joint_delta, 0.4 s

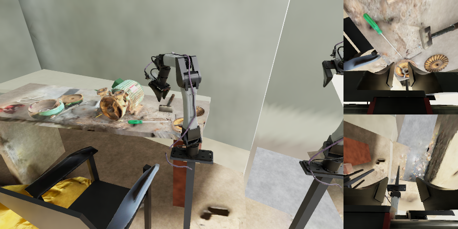R joints -12 85 111 -87 -5 -11, 276 -361 310, 50 -2 -87, -1 -100 2, 87. L joints 33 101 93 -64 -11 -28, 297 526 158, 14 33 -93, 89 -45 -2, 40. Camera -756 289 655, 86 14 -49, 16 -99 0

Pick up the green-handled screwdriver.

L565547448569426369501
